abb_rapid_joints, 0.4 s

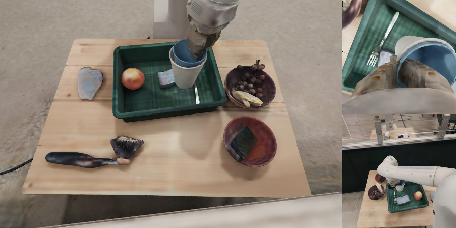R joints -1 39 53 81 -41 76 24, 593 -18 178, 11 -14 -98, 55 -82 17, 12. Camera 947 -101 549, -44 1 -90, 3 100 0
MoveAbsJ [-1.4,39.1,53.3,80.8,-41.2,76.3,24.2], vmax, fine, tool0;
g_MoveTo 12.0;

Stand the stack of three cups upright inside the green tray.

MoveAbsJ [-1.6,43.4,51.7,80.9,-44.1,73.6,24.9], vmax, fine, tool0;
g_MoveTo 8.2;
